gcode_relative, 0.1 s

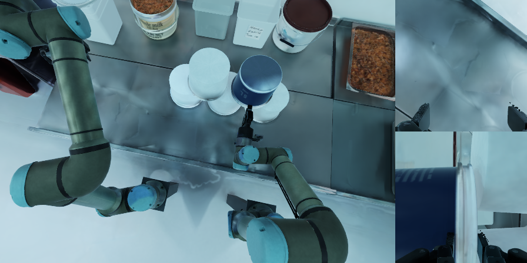R 542 -119 197, 100 0 -3, -3 0 -100, 29. L 483 640 454, 0 0 -100, -59 81 0, 88. Camera 136 73 1110, 24 5 -97, 20 -98 0

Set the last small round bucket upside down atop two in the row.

T1 G91 G1 X-0.1 Y0.6 Z-2.4 A0.0 B0.0 C0.0 S0.2
